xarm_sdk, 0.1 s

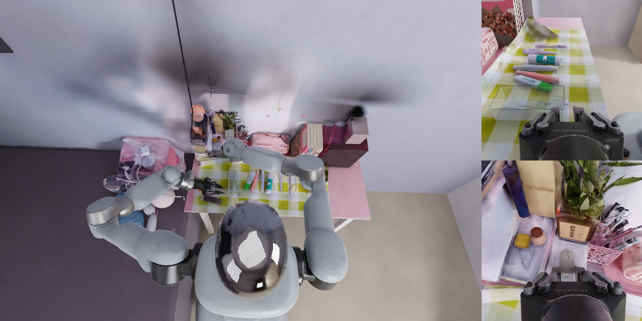R 651 106 117, 53 12 -84, 23 -97 0, 23. L 409 123 78, 3 -81 -58, -100 -3 0, 23. Camera -94 15 1361, 47 2 -88, 4 -100 0
right.set_servo_cartesian([650.8, 106.4, 116.5, -179.9, -32.9, 13.0])
right.set_gripper_position(191)
left.set_servo_cartesian([408.5, 123.4, 78.1, -179.7, -54.6, -88.4])
left.set_gripper_position(191)

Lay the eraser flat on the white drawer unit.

right.set_servo_cartesian([651.0, 106.1, 113.7, -179.9, -33.0, 13.0])
right.set_gripper_position(0)
left.set_servo_cartesian([408.4, 123.5, 78.0, -179.8, -54.6, -88.4])
left.set_gripper_position(181)
